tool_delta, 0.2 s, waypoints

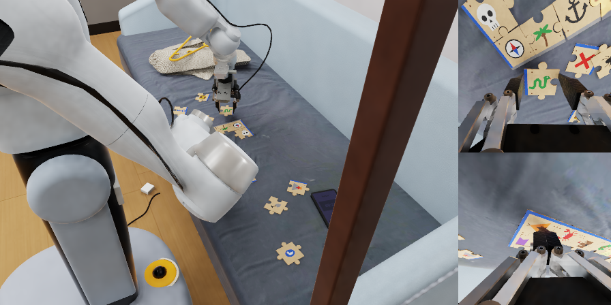R -15 812 829, 30 88 37, -78 0 63, 0. L -17 778 1162, 2 99 13, -99 0 11, 50. Camera 823, -1 64 77, 100 1 0

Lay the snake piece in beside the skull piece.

R500500500500500500500 L527478497499501490489
